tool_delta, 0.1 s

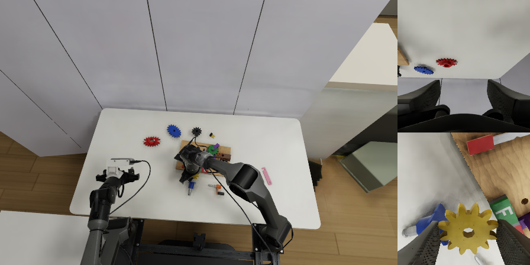R -13 1037 353, 6 100 -3, 61 -1 79, 53. L -309 906 325, -3 73 68, -100 -1 -3, 69. Camera 1091, 1 87 49, 100 -1 0

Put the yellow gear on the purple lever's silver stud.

R499506485500502489459 L500500500500500500501
